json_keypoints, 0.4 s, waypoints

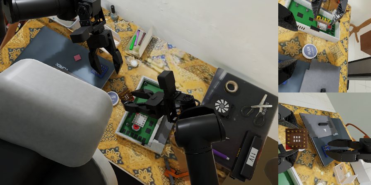R 306 43 106, -17 82 -54, 91 -7 -40, 51. L 346 163 94, -40 -54 -74, -44 82 -36, 67. Camera 110 -155 977, 26 19 -95, 60 -80 0
{"right": {"points": [326.7, -55.4, 171.1, 273.8, 45.8, 120.0, 338.9, 40.5, 91.7]}, "left": {"points": [394.6, 227.1, 182.6, 326.9, 198.6, 78.2, 365.5, 126.7, 109.3]}}

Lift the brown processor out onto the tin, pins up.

{"right": {"points": [311.9, 30.5, 209.7, 265.2, 82.6, 108.0, 322.6, 91.6, 102.9]}, "left": {"points": [393.5, 228.4, 192.0, 345.6, 263.8, 78.9, 356.9, 176.4, 81.1]}}
